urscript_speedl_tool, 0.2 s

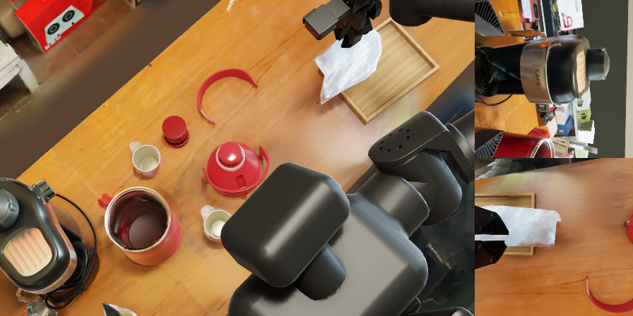R 220 1085 599, 0 100 0, -62 0 79, 9. L -310 1148 50, -43 24 87, 90 1 44, 108. Camera 1335, 0 96 30, 100 0 0

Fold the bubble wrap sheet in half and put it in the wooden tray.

speedl(in_tool([-0.095, 0.012, 0.005, 0.00, -0.01, 0.02]), a=5) # right
rq_move(255) # right
speedl(in_tool([0.000, 0.000, 0.000, 0.00, 0.00, 0.00]), a=5) # left
rq_move(0) # left
